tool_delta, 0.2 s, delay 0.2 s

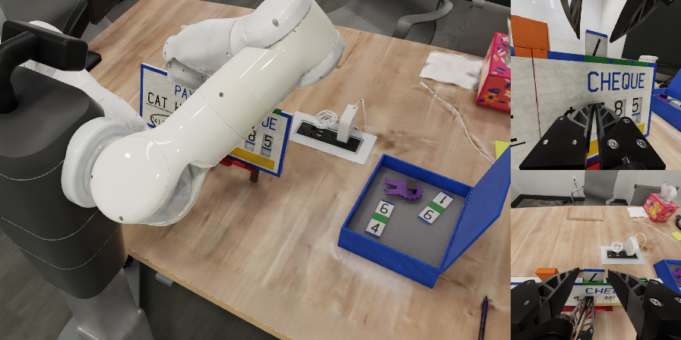R -36 763 946, 32 73 60, 89 -1 -47, 47. L -54 866 922, 75 20 63, 66 -11 -75, 0. Camera 1009, 0 74 67, 100 0 0

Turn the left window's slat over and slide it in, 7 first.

R499501506501500500455 L497500499500499500500
